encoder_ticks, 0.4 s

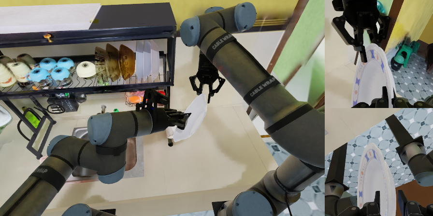R joints -65 -93 -73 -134 110 46, 348 -186 779, -57 11 -81, -40 -90 16, 29. L joints -108 -55 -134 -22 48 3, 257 -103 799, 41 -83 -39, -79 -53 30, 6. Camera -124 -4 1261, 67 -2 -74, -6 -100 -3
1311,988,1215,526,3304,2575,29,821,1417,525,1797,2599,2080,6

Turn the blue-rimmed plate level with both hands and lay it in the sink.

1312,991,1211,529,3305,2577,0,820,1417,525,1796,2599,2080,0
